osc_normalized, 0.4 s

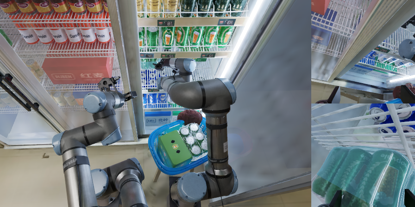R 825 -34 68, 61 65 -45, -79 44 -43, 88. L 383 110 209, 58 -20 -79, 21 -90 39, 87. Camera -135 -36 984, 54 0 -84, 3 -100 2

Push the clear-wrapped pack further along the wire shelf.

[0.164, 0.090, 0.002, 0.000, 0.000, 0.000, -1.00, 0.000, 0.000, 0.000, 0.000, 0.000, 0.000, -0.99]
